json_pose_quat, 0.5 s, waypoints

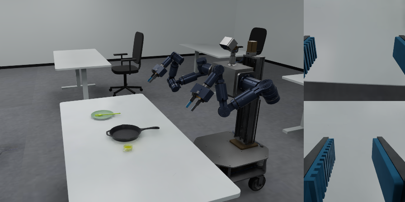R 596 -407 233, 73 0 -68, 0 -100 0, 27. L 591 274 233, 66 0 -75, 0 -100 0, 58. Base. Head 0 48. Camera 1423 1656 859, -36 -87 -34, -92 38 0
{"right": {"position": [0.596, -0.407, 0.233], "rotation": [0.001, 0.916, 0.000, 0.400], "gripper": 0.027}, "left": {"position": [0.591, 0.274, 0.233], "rotation": [0.000, -0.936, 0.000, -0.351], "gripper": 0.058}, "base": [0.000, 0.000, 0.000], "head": [0.001, 0.837]}

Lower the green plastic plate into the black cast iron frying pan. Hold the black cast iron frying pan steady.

{"right": {"gripper": 0.026}, "left": {"gripper": 0.056}, "base": [0.015, 0.000, 0.000]}
